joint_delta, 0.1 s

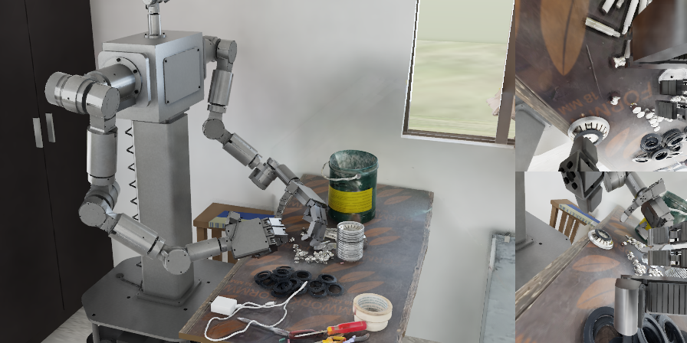R joints -100 94 -108 63 149 -45 61, 367 -99 102, -28 80 -53, -96 -21 19, 78, tips -59 -49 146, -82 -137 145, -58 -158 143, -5 -90 64. L joints -86 -109 -115 62 -82 -53 -82, 423 105 52, -50 -50 -71, 86 -22 -45, 100, tips -59 61 142, -82 170 130, -62 201 127, -11 105 33. Camera 951 -1673 926, -33 88 -34, 94 35 0

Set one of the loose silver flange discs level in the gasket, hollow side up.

R500499500504501505501503t500500500i500501500m500501500r500500499 L506497508537529503457499t500500500i500500500m501499500r500500500
